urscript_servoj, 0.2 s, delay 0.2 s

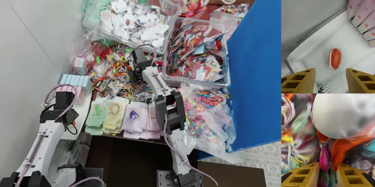R joints 22 142 120 -45 -6 -10, 528 -3 51, 33 24 -91, 54 -84 -3, 23. L joints 5 74 45 -45 -22 -41, 249 317 117, 23 41 -88, 77 -63 -9, 41. Camera 37 -32 914, 40 0 -91, 3 -100 2
servoj([0.3795, 2.4830, 2.0993, -0.7785, -0.0969, -0.1722]) # right
rq_move(194) # right
servoj([0.0905, 1.2834, 0.7882, -0.7845, -0.3866, -0.7138]) # left
rq_move(143) # left

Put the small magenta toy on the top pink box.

servoj([0.3827, 2.4831, 2.0823, -0.7692, -0.1034, -0.1756]) # right
rq_move(196) # right
servoj([0.0908, 1.2632, 0.8570, -0.8335, -0.3839, -0.7145]) # left
rq_move(142) # left
